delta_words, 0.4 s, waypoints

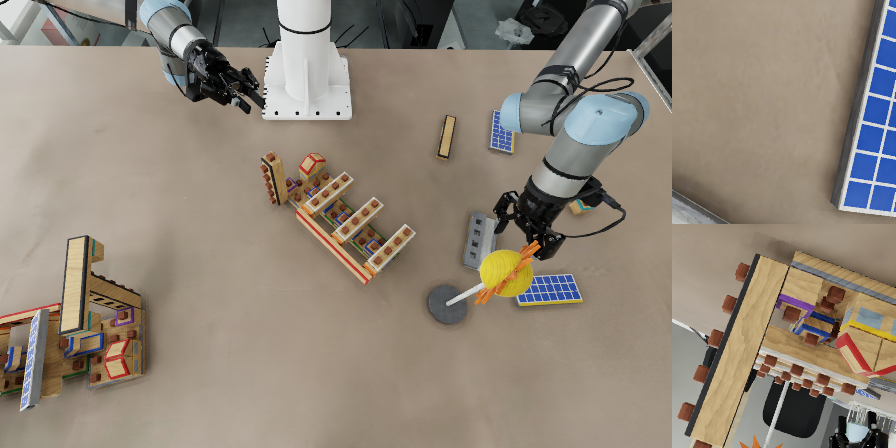R -159 520 543, 75 22 -63, 56 32 77, 43. L 416 614 250, 3 95 -31, 28 -31 -91, 84. Camera 697, 5 90 43, 100 -5 0

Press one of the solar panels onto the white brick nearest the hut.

R right 0 close 1 L right 107 down 21 near 75 tipaway 18 cw 13
